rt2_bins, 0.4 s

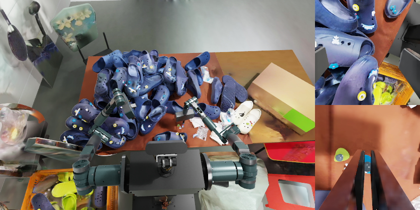R 507 -191 45, 0 -1 -100, 19 -98 1, 5. L 441 206 351, 6 -15 -99, -93 -37 0, 78. Camera -170 33 1459, 52 -1 -86, -3 -100 -1

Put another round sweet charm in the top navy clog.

0 128 129 137 128 128 128 255 128 128 128 128 128 128 6
